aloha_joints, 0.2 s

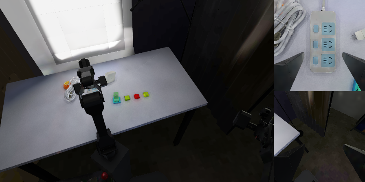R joints 0 70 75 -45 1 0, 352 -253 274, 76 -2 -65, -1 -100 1, 86. L joints 54 102 69 -36 -1 -3, 234 576 59, 21 31 -93, 84 -55 0, 86. Camera -167 -27 864, 52 35 -78, 55 -83 0
[0.943, 1.774, 1.205, -0.621, -0.012, -0.046, 1.00, -0.005, 1.225, 1.304, -0.788, 0.013, 0.002, 1.00]

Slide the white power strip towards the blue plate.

[0.945, 1.830, 1.169, -0.528, -0.011, -0.043, 1.00, -0.005, 1.225, 1.304, -0.788, 0.013, 0.002, 1.00]
